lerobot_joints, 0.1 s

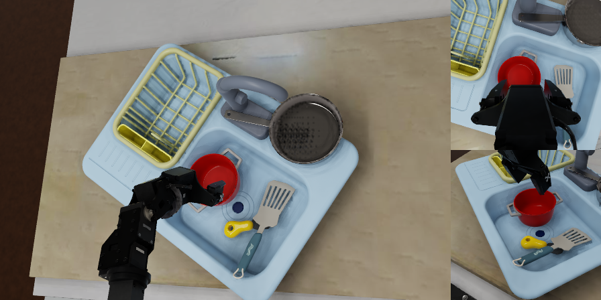R joints 10 -18 38 -12 49 29, 267 14 131, 37 -11 -92, -23 -97 2, 56. Camera 150 -249 799, 24 32 -92, 8 -95 -31
{"j1.pos": 9.7, "j2.pos": -18.3, "j3.pos": 37.8, "j4.pos": -12.1, "j5.pos": 48.8, "j6.pos": 29.0, "grip.pos": 100}

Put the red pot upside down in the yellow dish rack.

{"j1.pos": 19.3, "j2.pos": -20.4, "j3.pos": 42.9, "j4.pos": -24.9, "j5.pos": 46.8, "j6.pos": 52.7, "grip.pos": 100}
